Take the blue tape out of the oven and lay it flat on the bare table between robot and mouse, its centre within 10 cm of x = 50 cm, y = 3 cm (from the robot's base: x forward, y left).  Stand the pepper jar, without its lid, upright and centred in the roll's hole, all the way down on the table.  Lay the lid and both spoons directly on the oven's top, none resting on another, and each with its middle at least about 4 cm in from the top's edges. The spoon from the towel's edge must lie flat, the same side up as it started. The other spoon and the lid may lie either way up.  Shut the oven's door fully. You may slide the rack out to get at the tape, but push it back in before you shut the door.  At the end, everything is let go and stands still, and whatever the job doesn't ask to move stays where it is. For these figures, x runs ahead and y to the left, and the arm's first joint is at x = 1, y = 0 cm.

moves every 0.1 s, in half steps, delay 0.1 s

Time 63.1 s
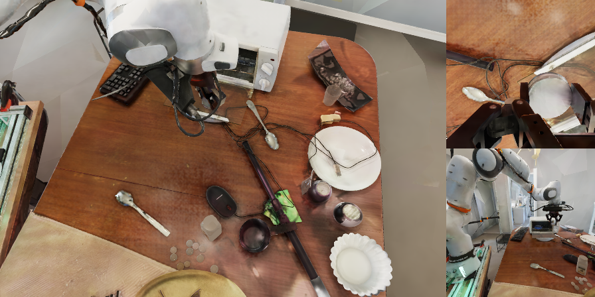C563 R491652362511599509437500578043e372553328

R492482573505512493490
R492482577505510493490
R495480578504512491490
R498478586506512491490
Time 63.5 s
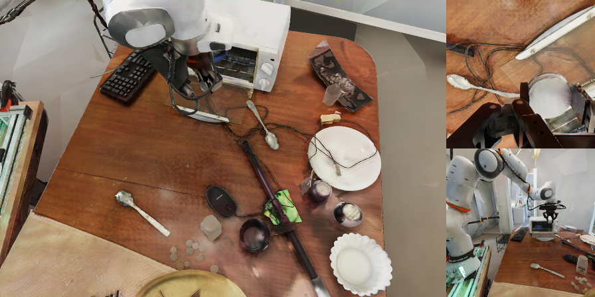C563 R490650374513599511439500579043e371553331

R501480569504510491490
R501480571504510491490
R504478575504510491490
R504478585504510491490
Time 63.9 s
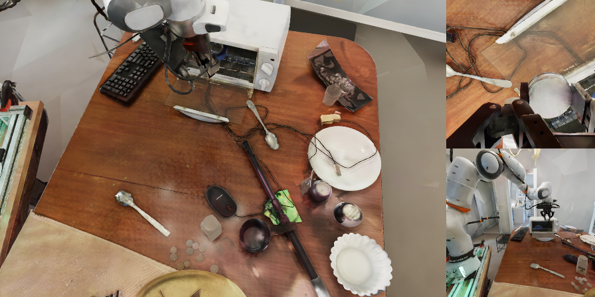C563 R489647385515598512441499581043e370553335

R505482570502510491490
R506484576504510491490
R510486582504510491490
R513488591504510491490
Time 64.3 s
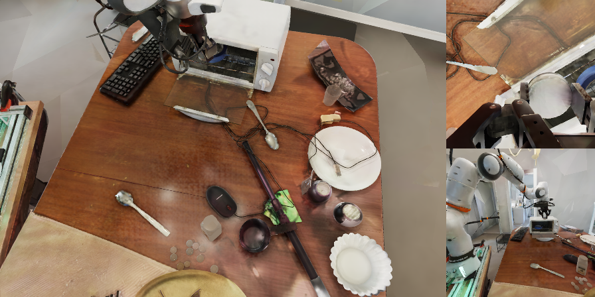C563 R488644396518598513443499582043e370553338

R514494573505508493490
R517500578505508493490
R522504581503508493490
R524506583503510493490
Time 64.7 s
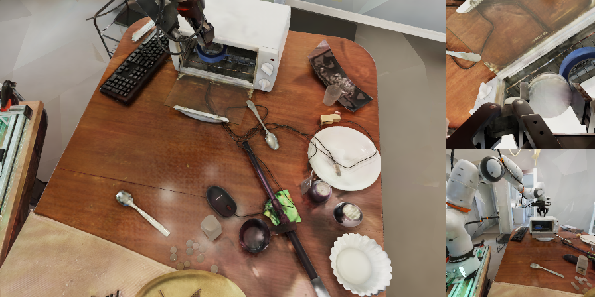C563 R487642407520597514444499583043e371555342

R526510595503508495490
R527516599503508495490
R526518581502506498490
R528524580500506498490
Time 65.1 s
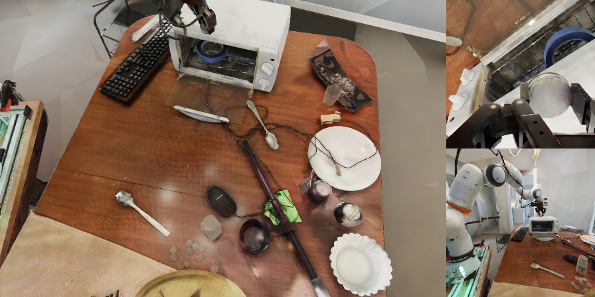C563 R489642421522596516445499584043e374560347

R530528582500506498490
R527522566500506498490
R525524568
R525524565
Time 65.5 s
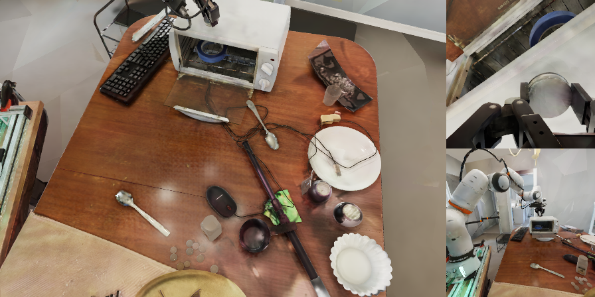C563 R491645430522596516445499584043e378567353

R524522561
R522518551
R518524539
R516526530
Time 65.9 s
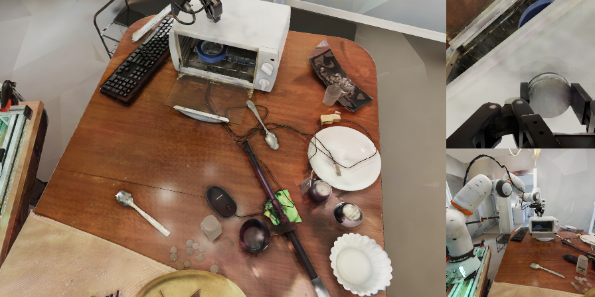C563 R493648437522596516446498584043e380573357

R512528522
R510526519
R507524517
R505522513
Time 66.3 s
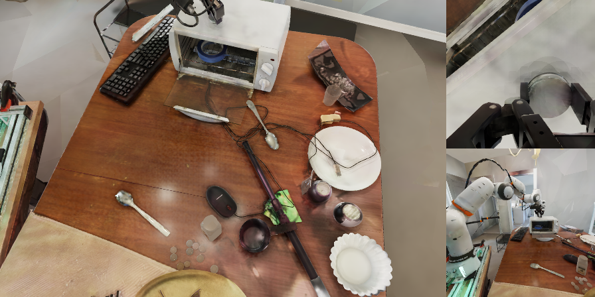C563 R494652438522596516446498584043e382577358

R504522511
R504522511
R506516511
R507510513
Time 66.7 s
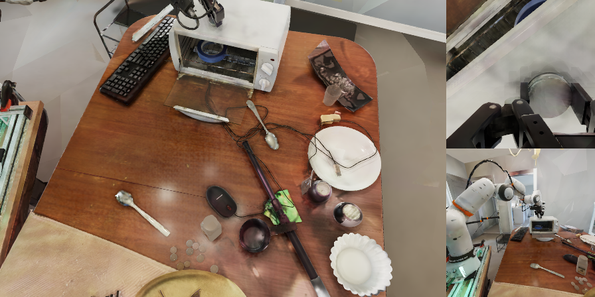C563 R494654438521597516446498584043e382578359

R507506513
R507504513
R507504513
R507504513
R507504513
R507504513
R505504513
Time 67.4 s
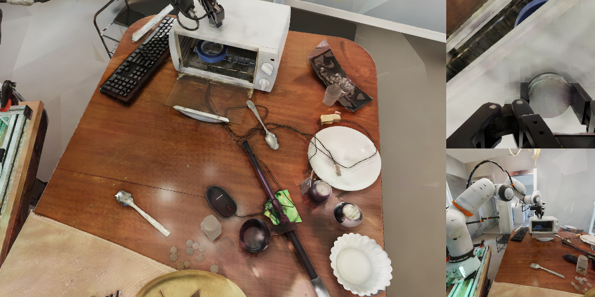C563 R494654438521597515446498584043e382578359

R505504513
R504504509
R507502507
R509502502
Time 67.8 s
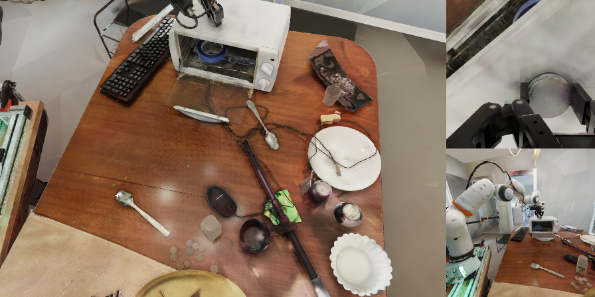C563 R494655440522597515447499585043e382579360

R509502502
R507502505
R505502505
R505502505
R505502505
R505502505
R505502505
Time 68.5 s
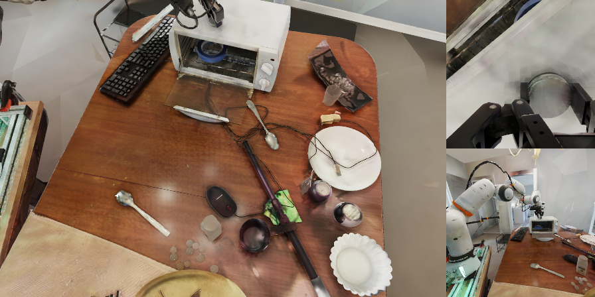C563 R494655439522596515447499585043e382579360

R505502503
R503502504
hold
hold
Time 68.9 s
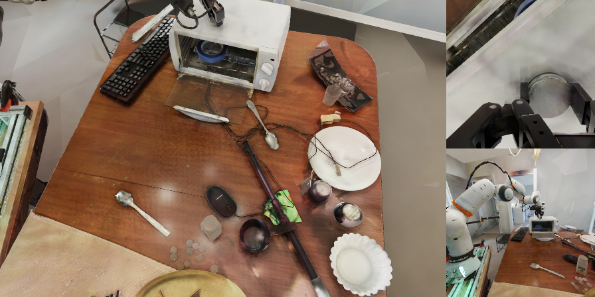C563 R495655440523596515447499585043e382579360

hold
R500502500500500500514
R500502500500500500514
R500502500500500500514
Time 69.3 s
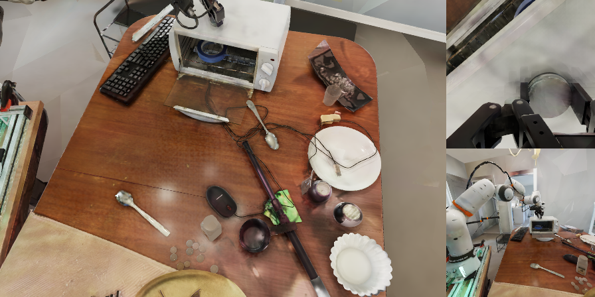C563 R495655440523596515447500585050e382579360

R500502500500500500507
hold
hold
hold
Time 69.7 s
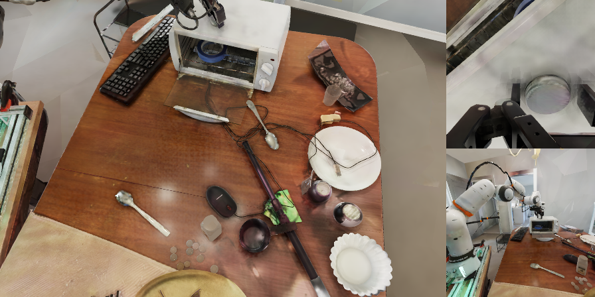C563 R495655440523596515447499585057e382579361

hold
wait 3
R493474495
R488452492
R484434470496492499500
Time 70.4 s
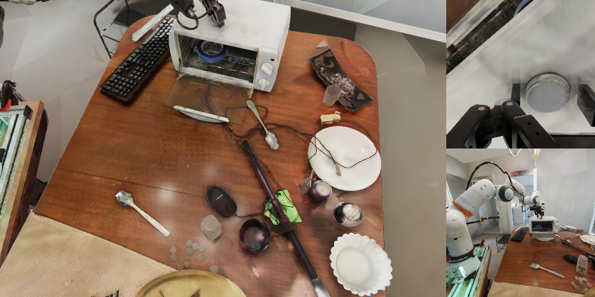C563 R495654440524596515447499585057e381578360

R480426451494484499500
R483448420487470496500
R484476395483460497500
R481496410485466499500
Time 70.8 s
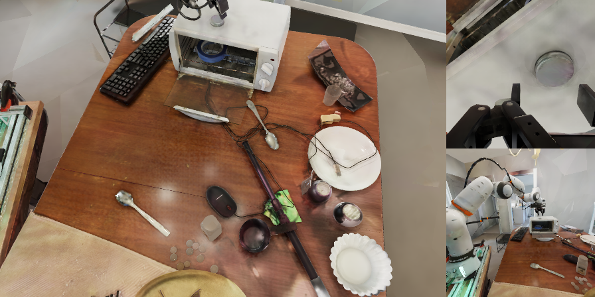C563 R497645434527595515440505580057e380573357

R483508410487462496500
R483512414487456494500
R479508435489464496500
R480506427489462494500
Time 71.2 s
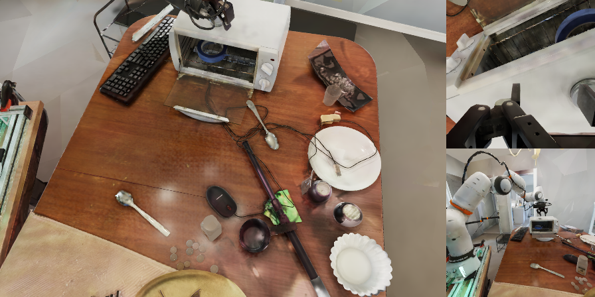C563 R499646422528595513428512568057e379568351

R483504420488458492500
R479502435491464496500
R481502424491460494500
R485502419488456492500
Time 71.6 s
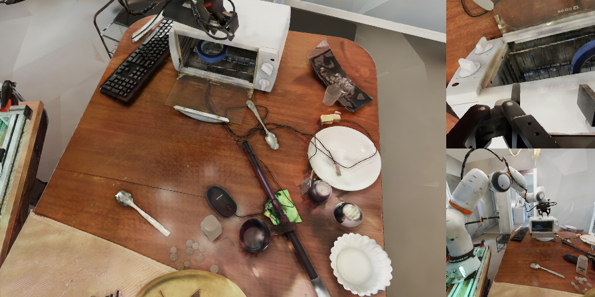C563 R501647412529595513419518555057e379565346

R480502437491464494500
R484508430489462494500
R488514427488456492500
R485512444491464494500
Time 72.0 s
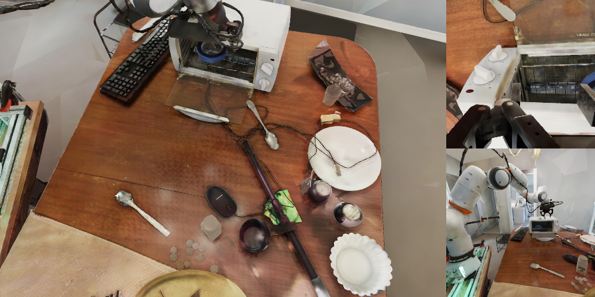C563 R503648402531594513411524539057e379563341

R492520438491462494500
R500528437488458492500
R495522452491464494500
R505534450490462492500
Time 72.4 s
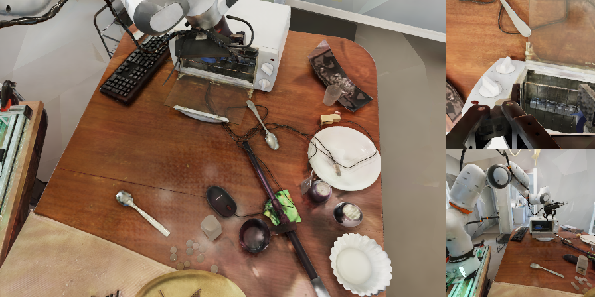C563 R506652392533594513407529522057e379562337

R513544453490460492500
R513544463493464493500
R521554463495462493500
R528560464494460491500
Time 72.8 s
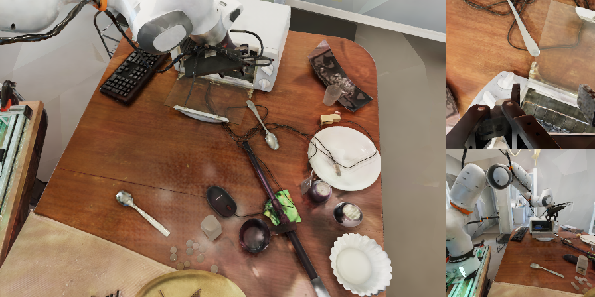C563 R509658384534593513406534506057e381565333

R528556468494464491500
R536558467494462491500
R542560465494460491500
R541552472494464491500
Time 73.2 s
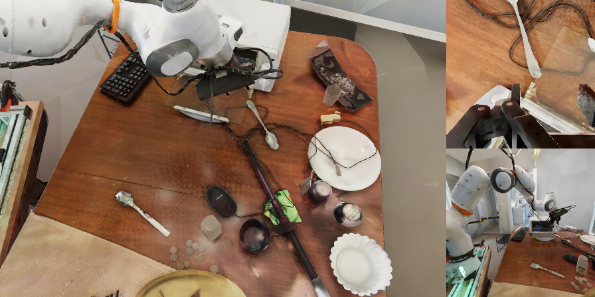C563 R513667377535593514408537488057e385570329

R544548473496466491500
R541544478496468491500
R535536483498472492500
R532530488499476494500
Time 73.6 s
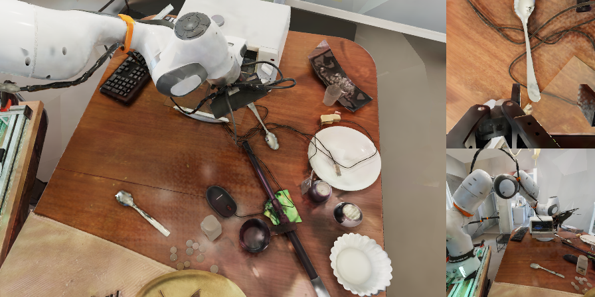C563 R518675372536592515412539473057e389576327

R527522491499480494500
R524516495501482494500
R520512498501484496500
R518510499501484496500
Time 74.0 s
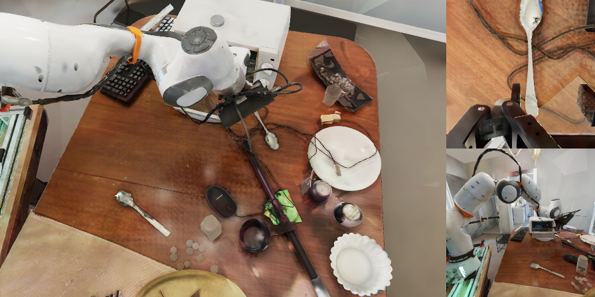C563 R521679369537592516415540466057e391580325

R516510497501486496500
R516510497502486498500
R514510497504488497500
R510506500504490497500
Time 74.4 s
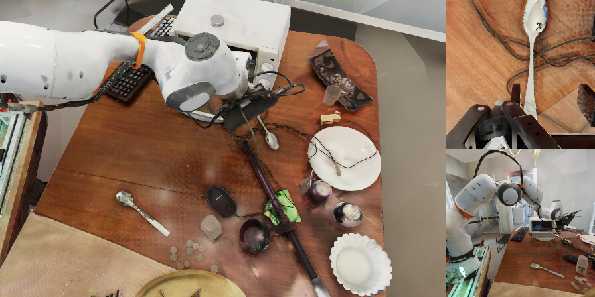C563 R522680368537591516417541462057e392583324

R507502503504492497500
R505498505504494497500
R504494509504494499500
R504494509504496499500
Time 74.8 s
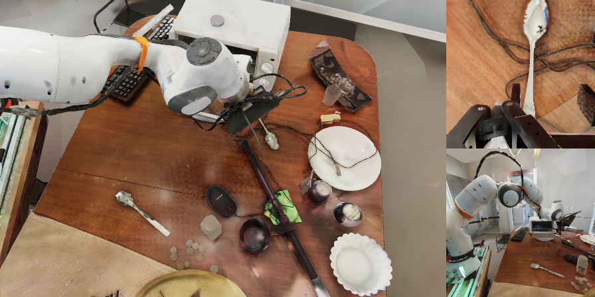C563 R523681367537591517418541460057e393584324

R503494507504496499500
R501496506
R501498506
R501498506
R501498506
R501498506
R501496506
R501498506
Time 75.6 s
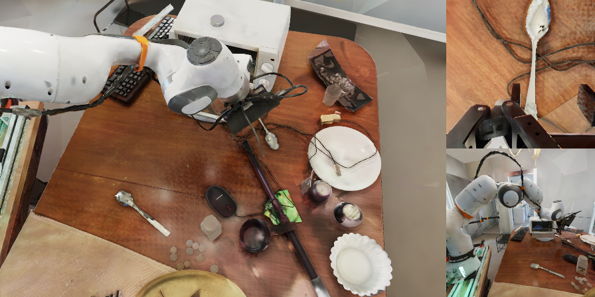C563 R523681368538591517418542460057e393584324

hold
hold
hold
hold
hold
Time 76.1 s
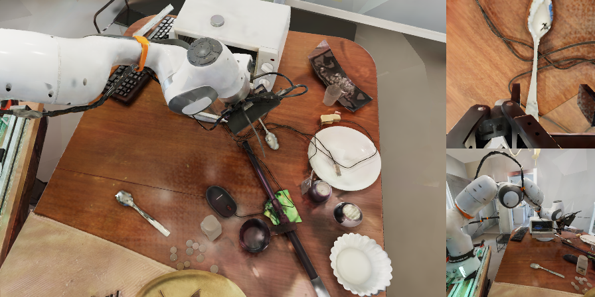C563 R523681368538591518418542460057e393585323

hold
hold
hold
hold
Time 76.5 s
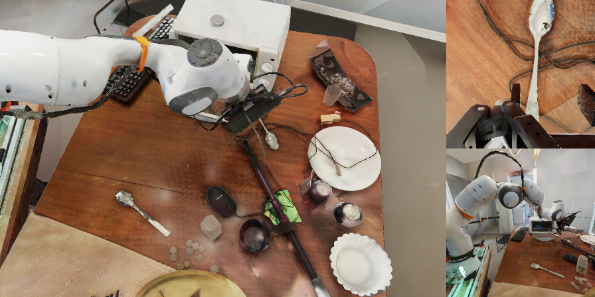C563 R523681368538591519419542460057e393585323

hold
R507520505500500498488
R518540509501500496488
R527562515503500493478
R539578521504500491486
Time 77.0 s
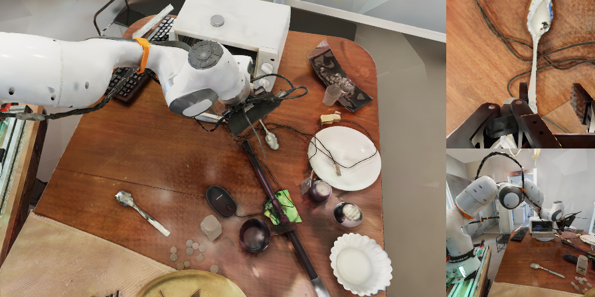C563 R524684369538591520419542460044e394588323

R534562520502500491488
R538558519500500492492
R538548517500500492494
R535532514498500492494
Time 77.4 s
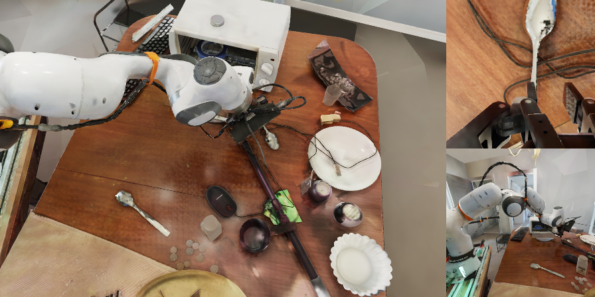C563 R527694371539590522420544461025e397597325

R533528512498502492500
R531526510497502494500
R524518510497500494500
R522518510497500494500
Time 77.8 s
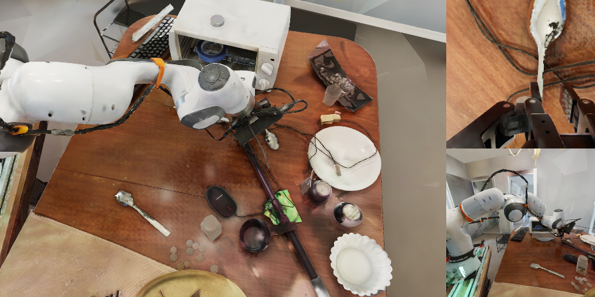C563 R530699372540589522420546461025e398603326

R518518509
R518518507
R514512508
R514512508
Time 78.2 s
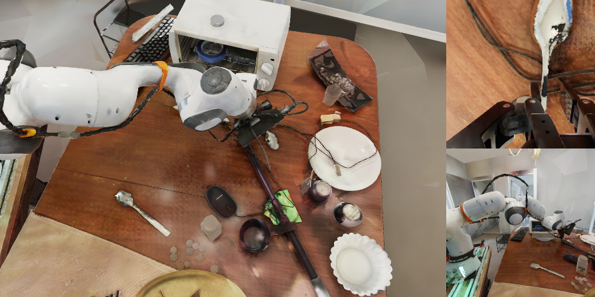C563 R532701373541588523421547462025e398608328

R514512508
R514514508
R512514508
R507510507
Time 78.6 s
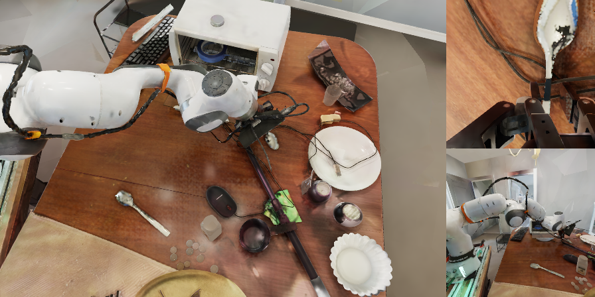C563 R533703373542588523421548462025e398611329

R505506507
R501502506
R499502506
R499502506
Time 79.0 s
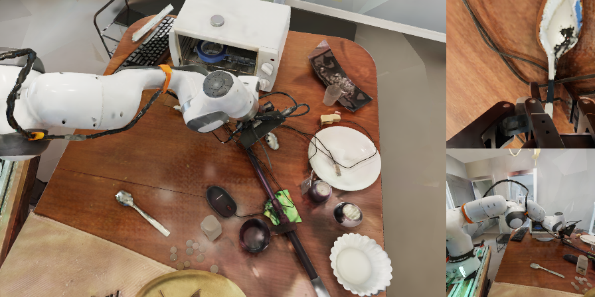C563 R534703373543587523421548462025e398613330

R499502506
R499502506
R497502507
R497502507
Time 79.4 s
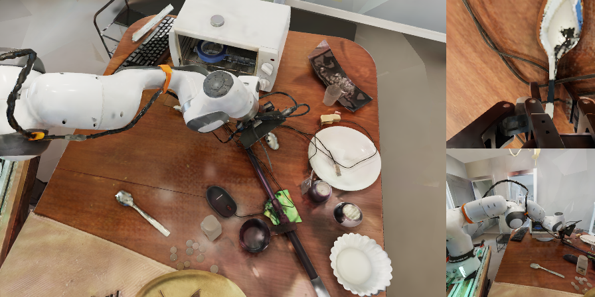C563 R534703373543587523421548462025e398613330

R497502507
R497502507
R497502507
R497502507
R497502507
R497502505
R497502505
